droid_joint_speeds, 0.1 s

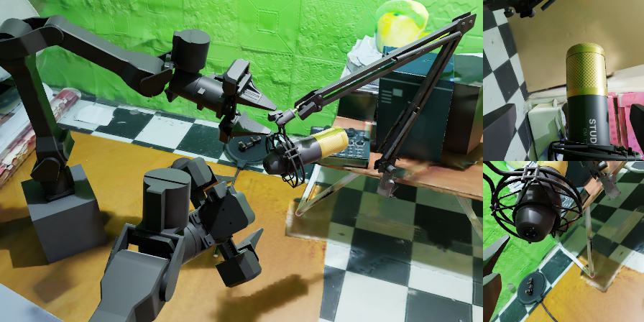R joints 46 38 32 -14 21 48, 237 -145 379, 87 38 -31, 12 -77 -63, 85. L joints -27 87 55 19 25 -73, 382 27 389, 60 -77 -21, -4 -29 96, 67. Camera -22 -620 927, 36 67 -64, 88 -47 0

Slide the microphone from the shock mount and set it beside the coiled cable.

[0.00, 0.00, 0.00, 0.00, 0.00, 0.00, 0.00, -0.12, 0.12, 0.04, 0.23, -0.06, -0.15, 0.20]
